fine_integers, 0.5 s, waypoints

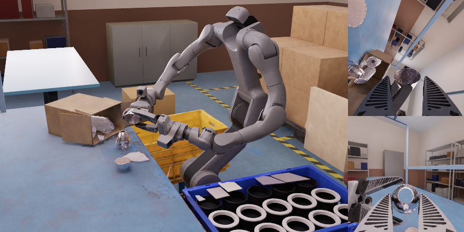R 558 77 225, 50 87 1, 87 -50 1, 70. L 544 91 225, 72 -68 14, 25 44 86, 87. Camera 968 1747 857, -32 -88 -34, -94 34 0
55786,7677,22529,-15756,-9144,-15940,7045,54363,9146,22508,11300,8836,2436,8714

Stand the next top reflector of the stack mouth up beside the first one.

55791,7676,22535,-15766,-9145,-15936,6578,55276,8600,22252,11369,8902,2495,8842
